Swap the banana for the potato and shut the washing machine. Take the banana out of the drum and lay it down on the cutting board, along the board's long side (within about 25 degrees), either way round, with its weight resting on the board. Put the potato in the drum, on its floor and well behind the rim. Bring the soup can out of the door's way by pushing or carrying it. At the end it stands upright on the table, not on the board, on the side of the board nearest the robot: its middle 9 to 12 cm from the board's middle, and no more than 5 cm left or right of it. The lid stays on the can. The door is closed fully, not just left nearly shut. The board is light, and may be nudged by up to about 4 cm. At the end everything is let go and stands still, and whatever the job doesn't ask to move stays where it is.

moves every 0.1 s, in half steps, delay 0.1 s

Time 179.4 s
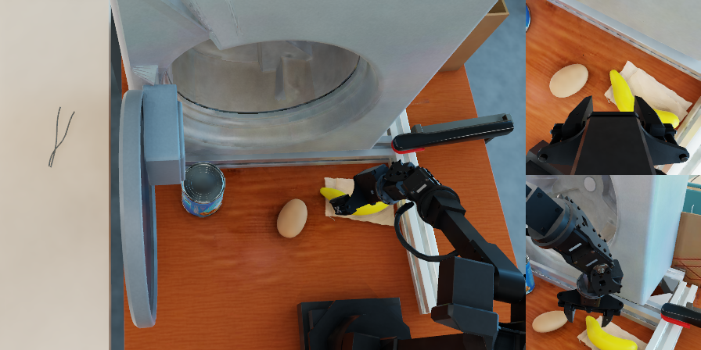C570 R556689308471595513421484441050

R450496482481570488500
R451496483483568488500
R452494485483566488500
R458494485485556490500
R465496486486548491500
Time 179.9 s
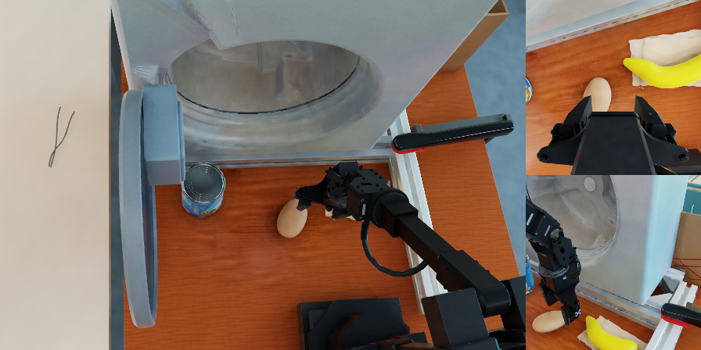C570 R544689305491599509402490516052

R473496489487540493500
R478500488487532493500
R485500493490524496500
R490500493493516496500
R494500494496508496500
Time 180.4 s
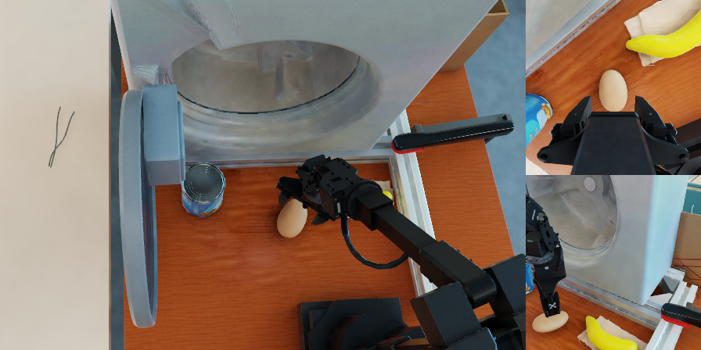C570 R538688305497600503411496546052

R497500494
R500500494
R502498496
R502500496
R500500494
hold
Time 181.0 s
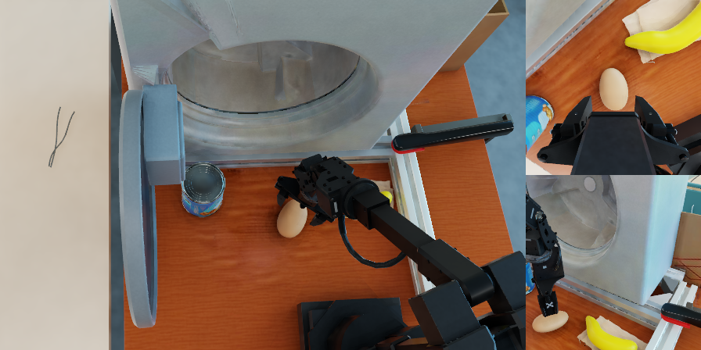C570 R538688304498600502412498548052

hold
hold
hold
R501520501
R500542500
R501556499
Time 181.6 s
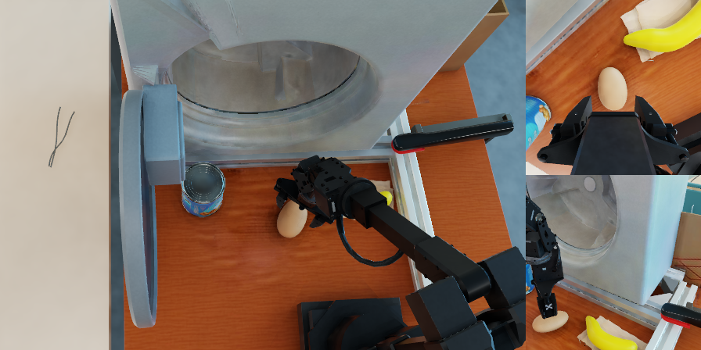C570 R538690304499600501412499548052

R501560499
R503552494
R503538494
R502520496499500501460
R502508496499500501460
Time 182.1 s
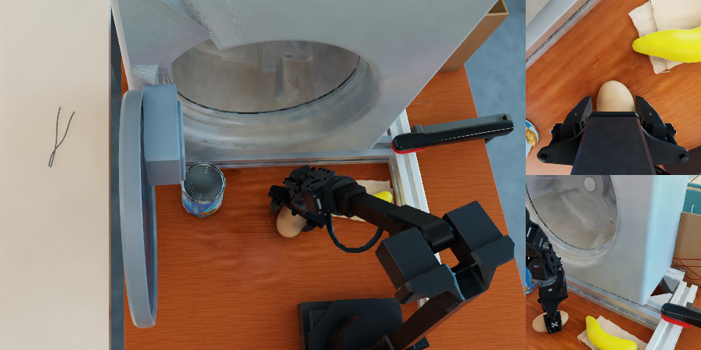C570 R537702305499600501412499548047

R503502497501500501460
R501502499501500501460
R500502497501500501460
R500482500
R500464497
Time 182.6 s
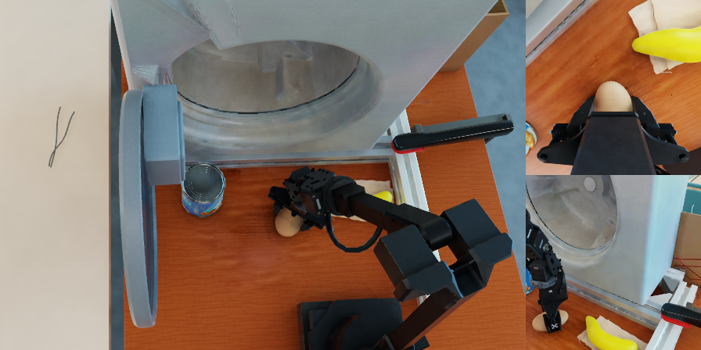C570 R537702305499600501412499548042

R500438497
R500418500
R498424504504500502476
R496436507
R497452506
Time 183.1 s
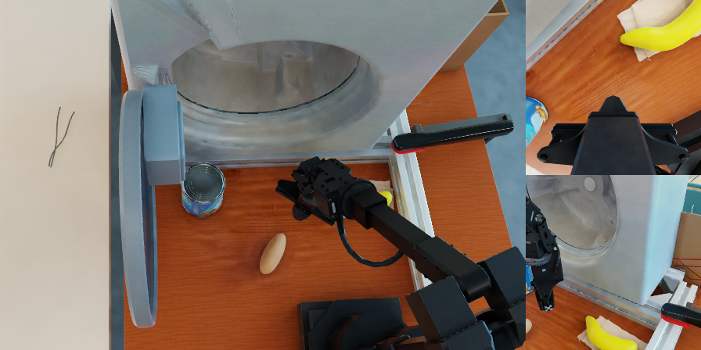C570 R538688303500600499412501548000

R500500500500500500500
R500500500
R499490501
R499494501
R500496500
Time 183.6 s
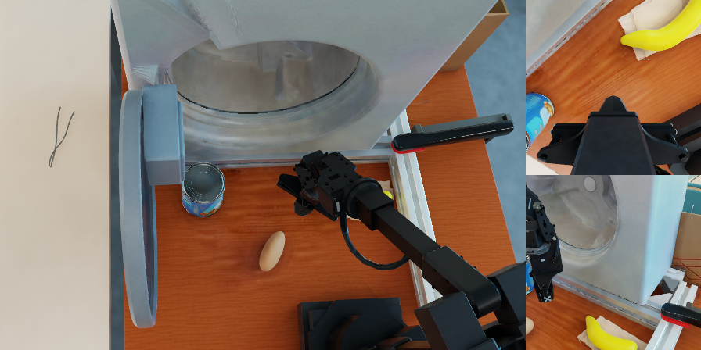C570 R538685304500600500413500548000

R492496488501502501540
R482498475501504501540
R475498471501502501540
R475500465501502501526
R477500467501504501512
R475498468
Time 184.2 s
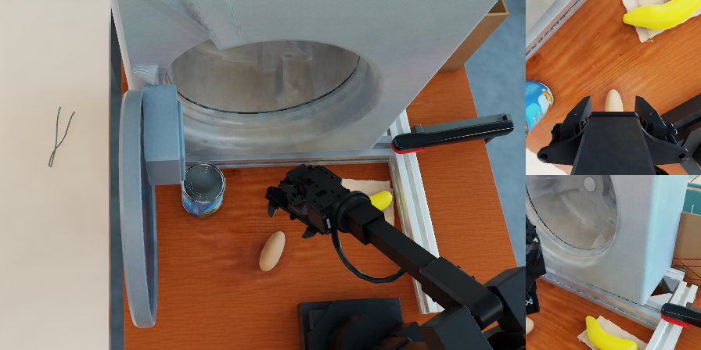C570 R533685298501600499414501550054

R478498474503502503500
R484498480
R490498490
R497496497
R499496501
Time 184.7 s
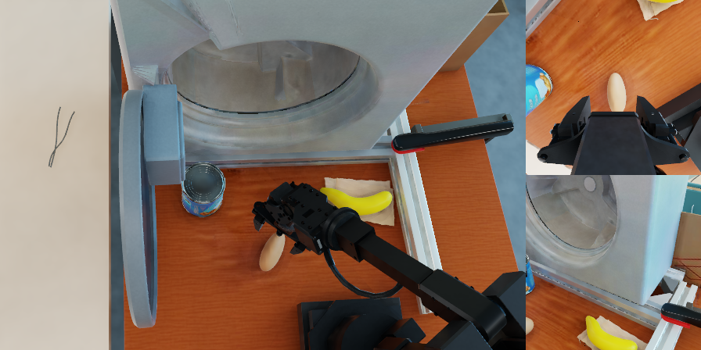C570 R529686293500600500414500551056

R499496501
hold
hold
hold
hold
hold
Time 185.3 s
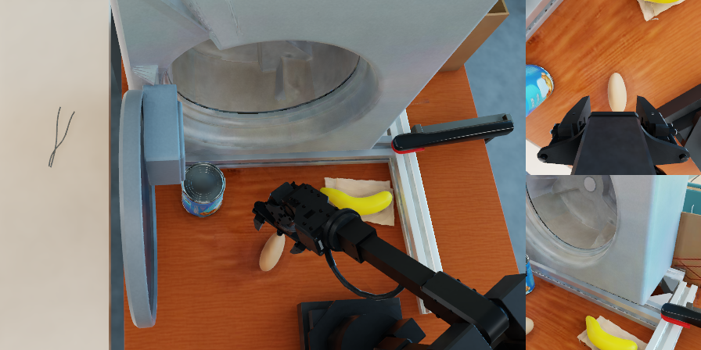C570 R529685293500600501414499551056

R502514493
R500528486
R503542483499500499500
R502548484
R505550487494500497500
R503546492496500496500
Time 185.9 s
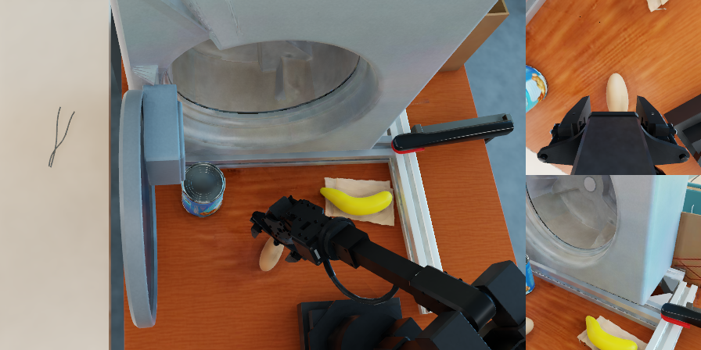C570 R529692291497600503415495552056

R503536494
R503530494
R502518496497498497460
R503508494497498497460
R503504497497500497460
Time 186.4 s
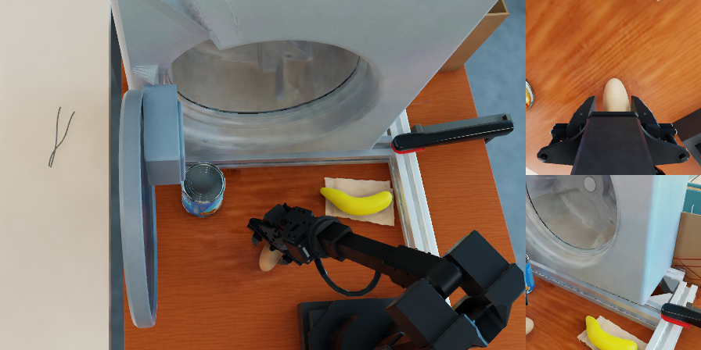C570 R529699290497600502415496553036

R503504497497498497472
R503504497499498499473
R503504497499498499473
R503504497
R501486499
R500466500
R501446501
R497428508
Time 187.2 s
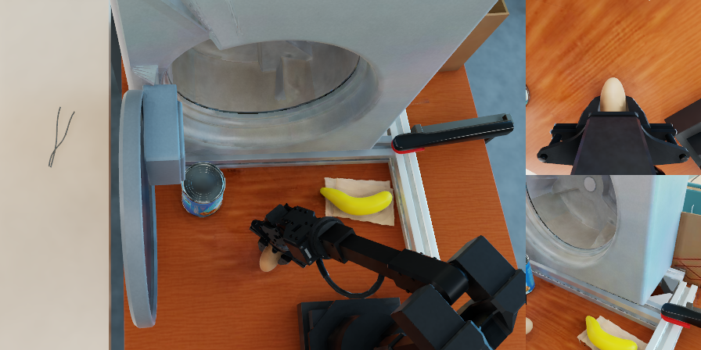C570 R530696289500600500416500554028

R494430511
R491438511
R494456508
R496466507
R497480506
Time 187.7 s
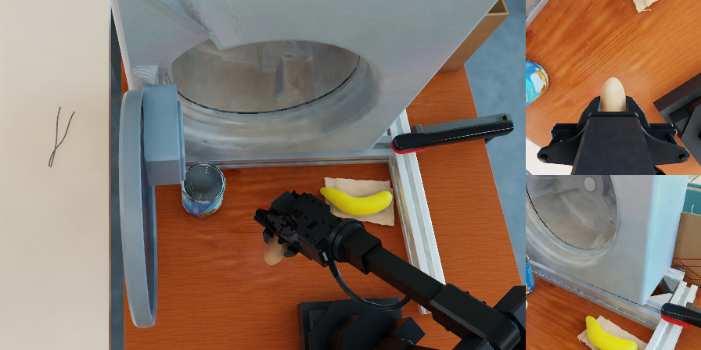C570 R530684290500600500415500553028

R496488504
R497492503
R497490503
R497492503
R497492503
R499494501
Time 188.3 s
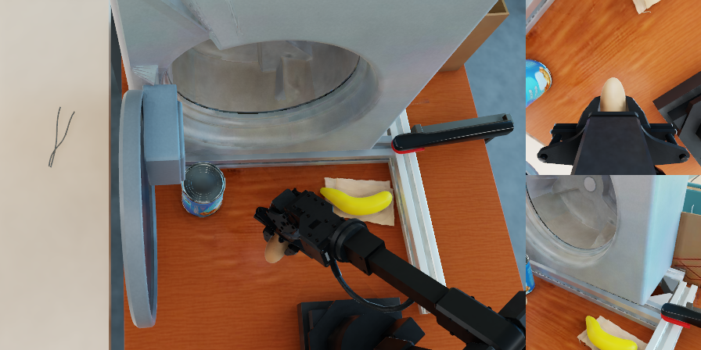C570 R529682290500600501415499553028

hold
hold
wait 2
R494492520504488499490
R485484539511478497490
R474474571521462493490
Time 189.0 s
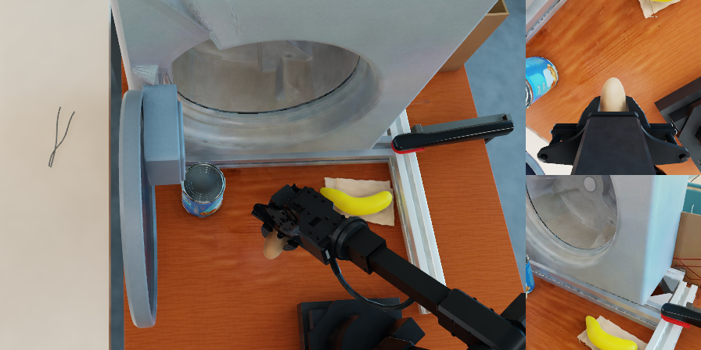C570 R528680292498600504412496547028

R468468594527446491490
R462466605530444491490
R462466611533444491490
R467472611527456494490
R476478608524468496490
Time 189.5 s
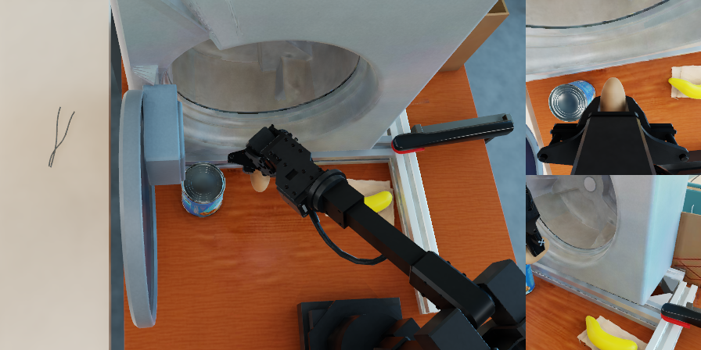C570 R518669316497596528400497499028

R487490606518482496490
R493496603513494499490
R496506589511498500490
R499516575507500502490
R499532557
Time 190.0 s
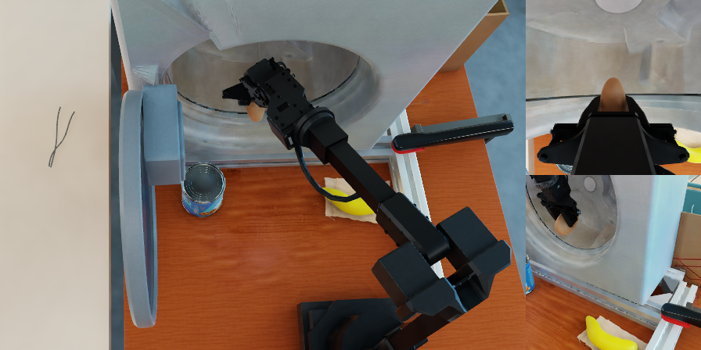C570 R515666340494591540401499487028

R497544547
R496544528
R497538520
R498520513503500500529
R498512507503500500530
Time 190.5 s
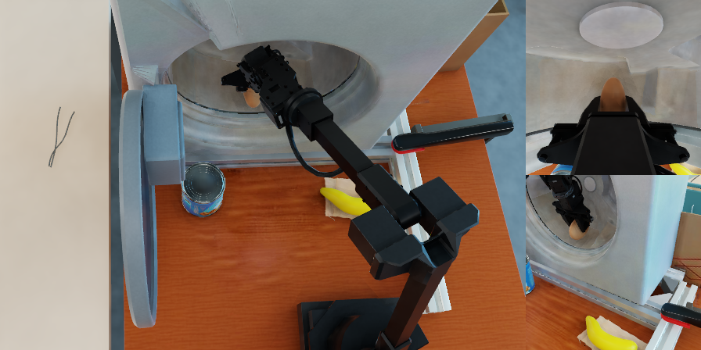C570 R515673348494591541401500487030

R498508504500500500524
R500510503500502500506
R500510503
R500510500
R500508500
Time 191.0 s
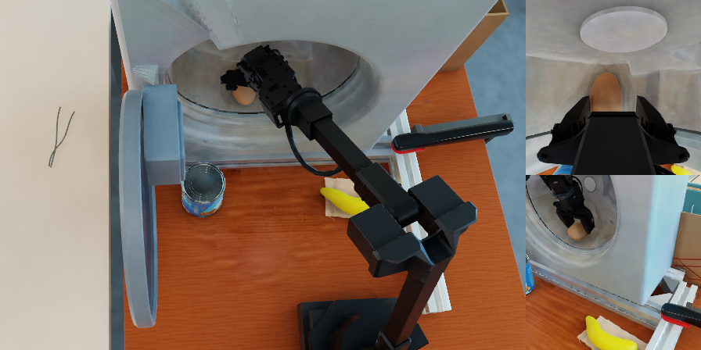C570 R514673349493591542401499486056

R500504500
hold
hold
hold
R502480493
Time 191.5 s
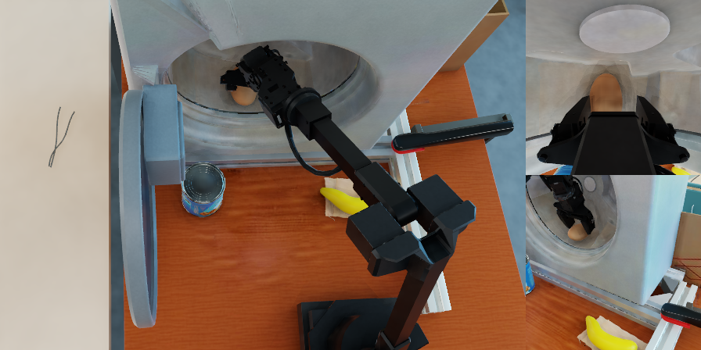C570 R514674349494591542401499486056

R502460484
R507450455494504500500
R509442428490510501500
R510470403480528505500
R506502384469540511500
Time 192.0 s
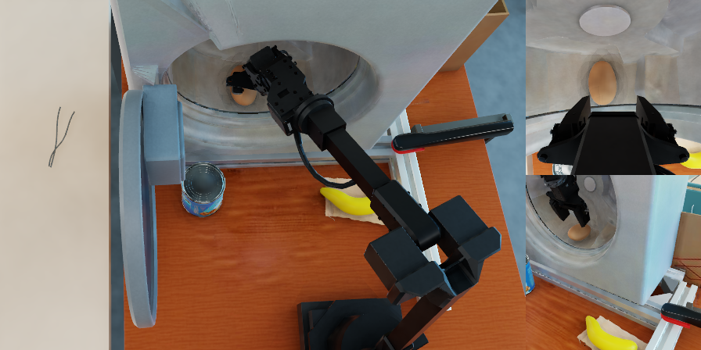C570 R517665341496592539400498495056

R500518404465550522500
R498522431468560530500
R496524449468562533500
R494526459469562535500
R495522472474562533500
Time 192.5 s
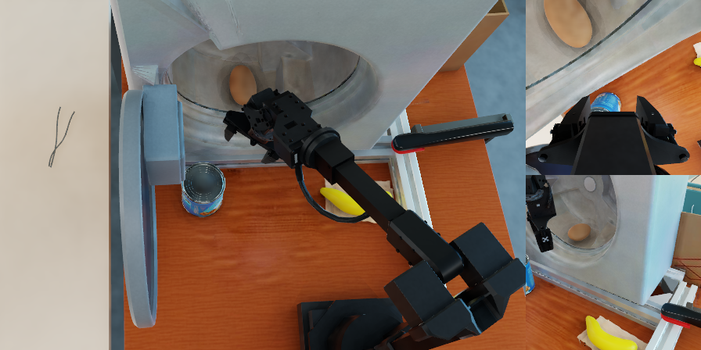C570 R515672322485598513414481547056

R492520474477560533500
R493518479479552528500
R496516482482544525500
R496512484485536522500
R500508486488530517500
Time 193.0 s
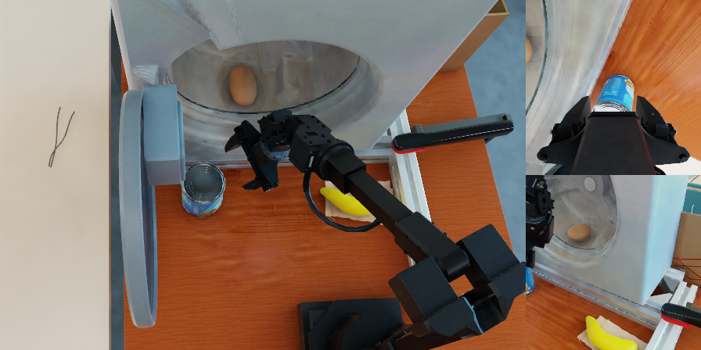C570 R514678316464593505452477585056

R499502490493522513500
R499500493494516508500
R502500496497508506500
hold
R500496497
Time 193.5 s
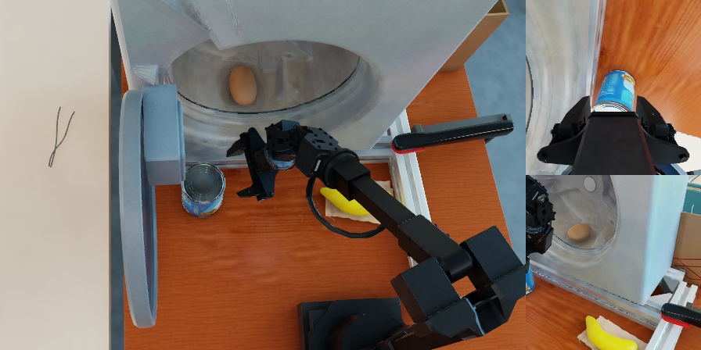C570 R514680315458591506467479592056

R499494499
R499494499
R501496499
hold
hold
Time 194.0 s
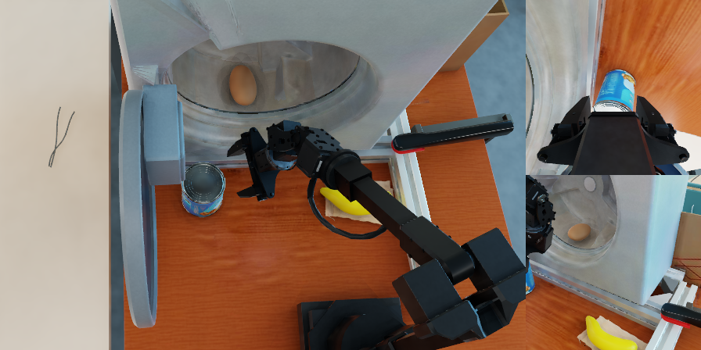C570 R514680315458590506468479592056

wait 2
R494516503
R489534503
R487546501
R486560497
R482546492
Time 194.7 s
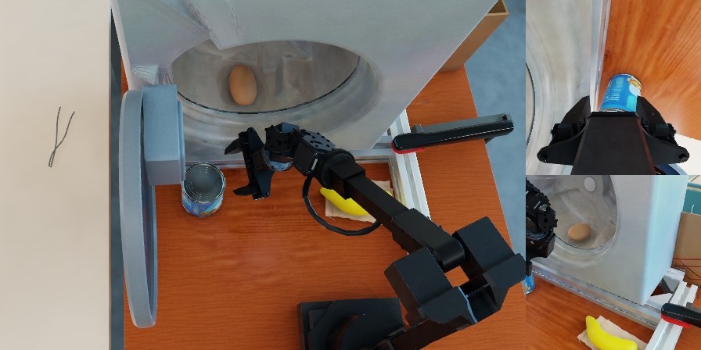C570 R513684317456589509470476592056

R479532490
R476516489
R478510488
R488506476
R501508463
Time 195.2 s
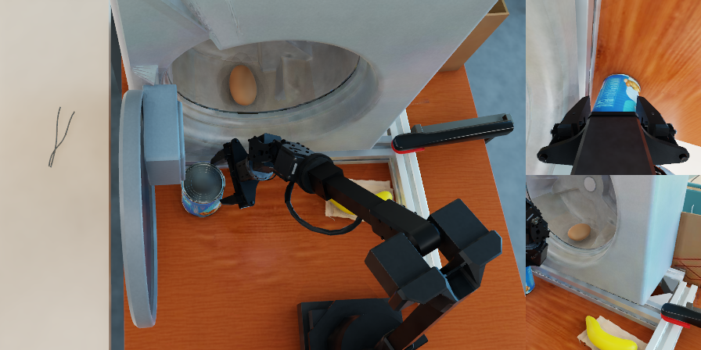C570 R508689314457590508468476592056

R505504453
R504500449
R503498456
R504500463
R503500492499488499500
